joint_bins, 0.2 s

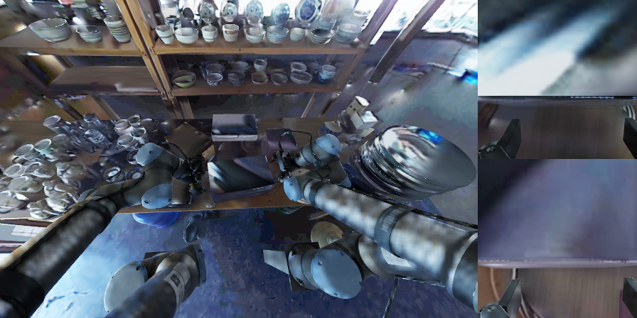R joints -73 -89 -139 -26 113 -82, 407 -205 105, 13 45 -88, 97 14 21, 88. L joints -77 -79 -141 -53 65 94, 359 134 103, 6 -42 -90, -99 -15 1, 88. Camera 81 6 760, 52 -6 -85, -5 -100 3

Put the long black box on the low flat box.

133 126 126 134 127 133 255 123 124 128 135 128 123 255
